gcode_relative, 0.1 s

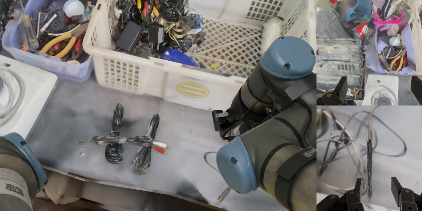R 345 -193 60, -2 -1 -100, -30 95 -1, 44. L 376 395 435, 49 0 -87, 1 -100 1, 88. Camera -1 1 797, 44 -1 -90, 21 -97 12

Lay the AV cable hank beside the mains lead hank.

T1 G91 G1 X-8.7 Y24.4 Z7.1 A0.2 B-0.2 C8.6 S44.5
